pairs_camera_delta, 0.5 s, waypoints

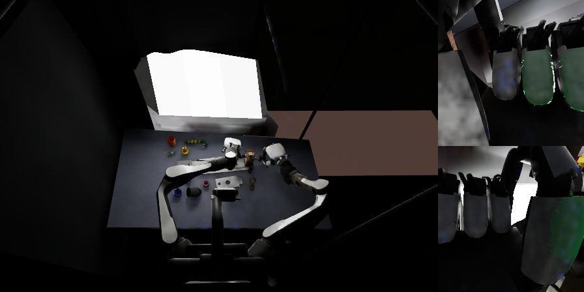R 261 68 1394, -68 22 70, 10 97 -21, 15, tips 30 94 68, 32 53 72, 19 75 5, 35 73 -7, 50 72 -24. L 82 65 1393, 48 46 75, -6 -83 55, 18, tips 39 -99 65, 37 -55 68, 19 -76 8, 34 -74 -5, 46 -74 -24. Camera 1294, 1 -54 -84

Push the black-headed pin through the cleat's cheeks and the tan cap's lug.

R: position x=-8 y=-1 z=-2 rotation rx=-0.1 ry=+0.1 rz=-0.5 grip=-15 thumb thumb_x=+0 thumb_y=+0 thumb_z=+0 | L: position x=-1 y=-2 z=+0 rotation rx=+0.0 ry=+0.0 rz=-0.1 grip=-18 thumb thumb_x=+0 thumb_y=+0 thumb_z=+0
